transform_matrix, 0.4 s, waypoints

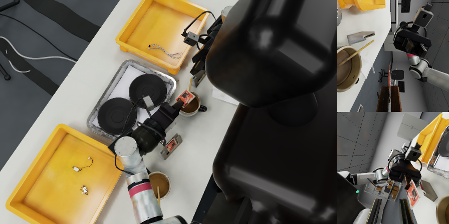R 238 -196 214, 16 98 8, 34 2 -94, 24. L 239 -74 163, -26 -96 -14, -4 -14 99, 2. Camera 143 203 959, 14 -28 -95, -89 -45 0
right matrix: 0.925 0.343 0.162 0.238 -0.179 0.019 0.984 -0.196 0.335 -0.939 0.079 0.214; gripper: 0.024
left matrix: 0.966 -0.044 -0.255 0.239 -0.259 -0.138 -0.956 -0.074 0.007 0.989 -0.145 0.163; gripper: 0.002

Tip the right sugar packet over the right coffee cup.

right matrix: 0.926 0.344 0.157 0.239 -0.174 0.020 0.984 -0.197 0.335 -0.939 0.079 0.214
left matrix: 0.911 -0.298 -0.283 0.242 -0.403 -0.508 -0.761 -0.086 0.083 0.808 -0.584 0.165; gripper: 0.000
